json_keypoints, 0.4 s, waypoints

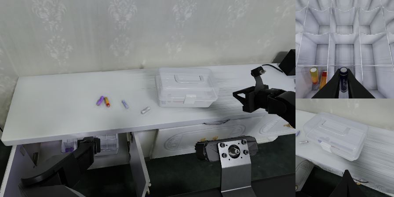R 506 -286 517, 77 27 -58, 34 -94 1, 0. L 645 254 68, 65 -3 -76, -5 -100 -1, 12. Base. Camera 81 193 1022, 64 -23 -73, -21 -97 12
{"right": {"points": [413.7, -318.5, 586.6, 502.8, -276.4, 517.4, 509.5, -295.2, 517.5]}, "left": {"points": [567.9, 257.4, 159.7, 644.5, 238.0, 68.0, 646.2, 270.1, 68.2]}, "base": [0.0, 0.0, 0.000]}

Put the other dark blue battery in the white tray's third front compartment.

{"right": {"points": [413.6, -318.7, 586.5, 502.7, -276.7, 517.2, 509.4, -295.5, 517.4]}, "left": {"points": [567.8, 257.4, 159.6, 643.9, 230.1, 67.9, 646.5, 277.2, 68.1]}}
